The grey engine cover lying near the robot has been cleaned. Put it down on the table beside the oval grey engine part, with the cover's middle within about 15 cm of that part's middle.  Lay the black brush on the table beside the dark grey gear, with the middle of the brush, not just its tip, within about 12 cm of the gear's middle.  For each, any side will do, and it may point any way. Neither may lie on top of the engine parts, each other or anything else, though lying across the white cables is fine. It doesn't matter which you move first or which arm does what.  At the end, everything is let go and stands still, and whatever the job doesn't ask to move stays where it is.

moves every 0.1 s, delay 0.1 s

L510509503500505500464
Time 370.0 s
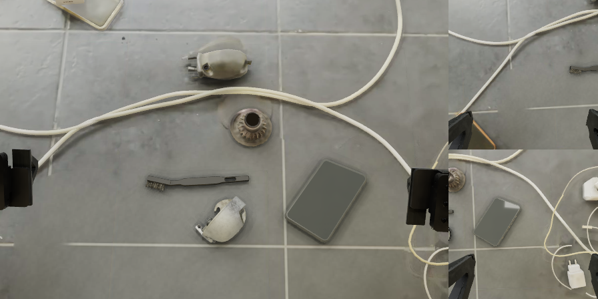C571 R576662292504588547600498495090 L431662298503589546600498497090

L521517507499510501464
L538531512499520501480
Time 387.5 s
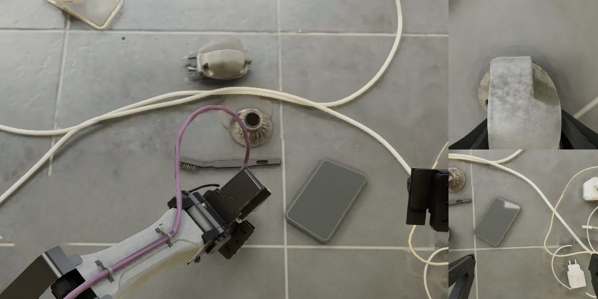C571 R576662292504588547600498495090 L505732290514597518574502433043

L500492499
L499486498
L498471498
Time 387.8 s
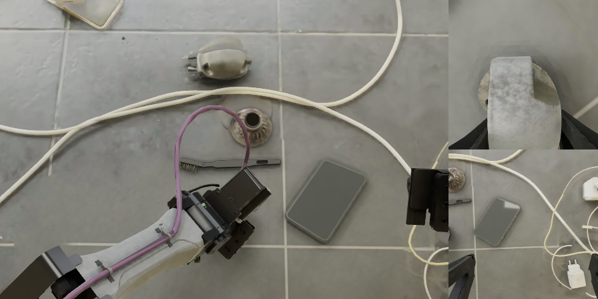C571 R576662292504588547600498495090 L505732290514597518574502433043

L498457497
L500447499
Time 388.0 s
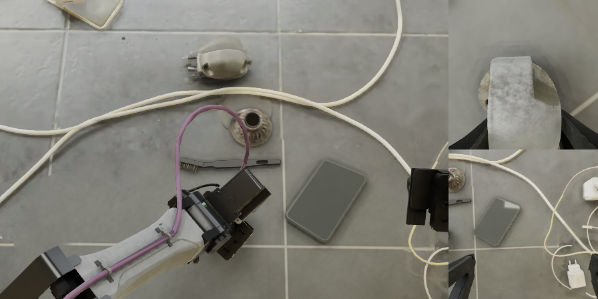C571 R576662292504588547600498495090 L503732289511598515574502433043

L504440502504500495490
L506452504505500495490
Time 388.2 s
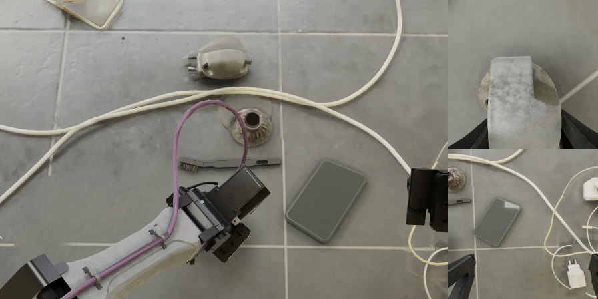C571 R576662292504588547600498495090 L502726288510598514574502433043

L504468503504500496490
L504480502502500497490
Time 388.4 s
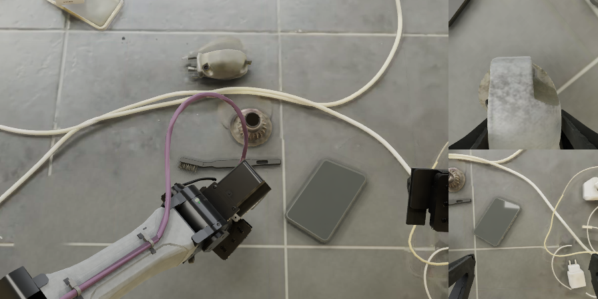C571 R576662292504588547600498495090 L503721288512598516574502433043

L505484503502500497490
L507483505503500496490
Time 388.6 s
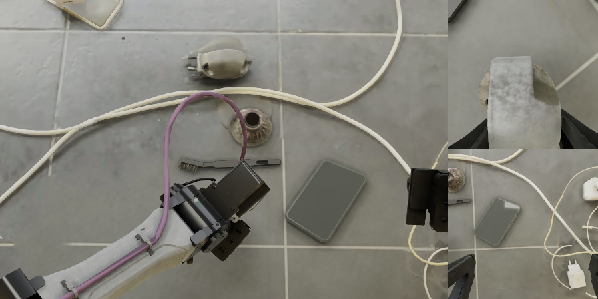C571 R576662292504588547600498495090 L502720288510598515574502433043

L508483506504500495490
L508484506504500495490
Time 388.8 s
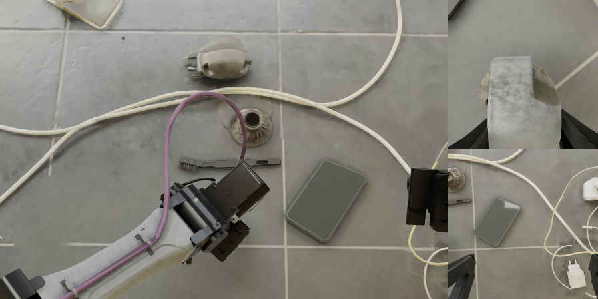C571 R576662292504588547600498495090 L502720288510598515574502433043

L507486505503500496490
L505490504503500497490
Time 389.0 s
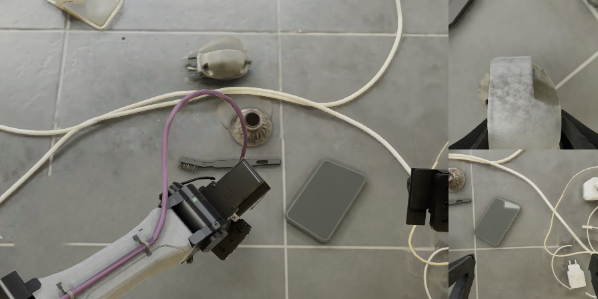C571 R576662292504588547600498495090 L503718288512598516574502433043

L503496502
hold
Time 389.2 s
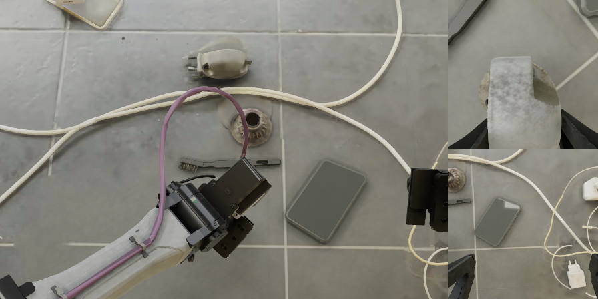C571 R576662292504588547600498495090 L504716289514597518574502433043

L500502499
L500502499
